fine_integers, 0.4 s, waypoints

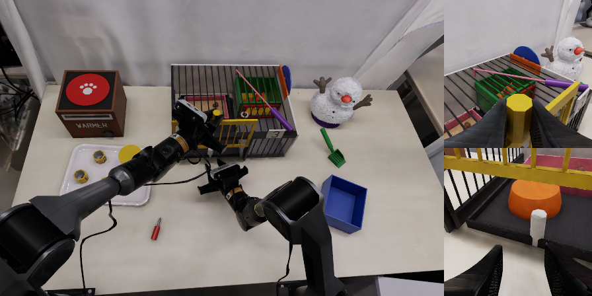R 392 -70 47, 84 39 -37, 42 -91 0, 36. L 431 -60 264, 73 -65 -20, -66 -75 0, 18. Camera 3 3 867, 48 -11 -87, -3 -99 10
39187,-7027,4688,-23616,-5287,-15983,3591,43119,-6001,26356,20013,-7588,16297,1787

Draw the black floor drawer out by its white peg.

44487,-6676,4070,-23663,-5330,-15979,3642,43210,-5824,27911,19822,-7435,16525,484
